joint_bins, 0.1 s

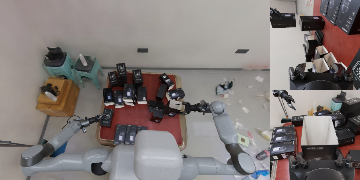R joints 60 1 -96 91 54 -8 -77, 420 -306 318, 13 78 -61, 98 -20 -5, 74. L joints 32 10 46 -106 49 -25 -39, 359 288 211, 48 -80 -36, -12 34 -93, 78. Camera 10 46 1368, 48 0 -88, 5 -100 2

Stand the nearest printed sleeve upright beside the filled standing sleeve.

126 128 126 121 125 138 126 96 131 128 131 137 145 136 114 255
